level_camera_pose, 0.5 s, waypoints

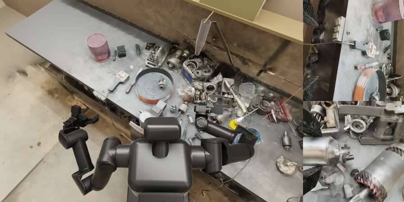R 350 1237 626, 24 86 45, -9 48 -87, 61. L -424 1151 575, 30 58 76, 92 2 -38, 95. Camera 1293, -2 87 49, 100 2 0
R588809406524586545491548413061 L394788394530558576592502462095

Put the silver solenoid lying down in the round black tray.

R588807408524585547491550414020
